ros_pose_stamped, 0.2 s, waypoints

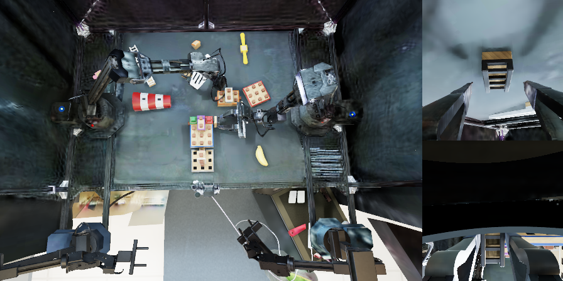R -43 -53 43, -2 97 -24, -100 -1 5, 31. L 181 71 39, 24 45 -86, -88 47 0, 54. Camera -310 -5 1035, 19 -1 -98, -1 -100 1
right_pose: {position: {x: -0.0433, y: -0.0526, z: 0.0428}, orientation: {x: -0.548, y: 0.566, z: 0.452, w: 0.418}}
right_gripper: {position: 0.0307}
left_pose: {position: {x: 0.1806, y: 0.0709, z: 0.0390}, orientation: {x: -0.498, y: 0.827, z: 0.134, w: 0.226}}
left_gripper: {position: 0.0537}

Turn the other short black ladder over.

right_pose: {position: {x: -0.0431, y: -0.0514, z: 0.0459}, orientation: {x: -0.544, y: 0.566, z: 0.455, w: 0.420}}
right_gripper: {position: 0.0196}
left_pose: {position: {x: 0.1891, y: 0.0779, z: 0.0302}, orientation: {x: -0.504, y: 0.822, z: 0.133, w: 0.230}}
left_gripper: {position: 0.0539}
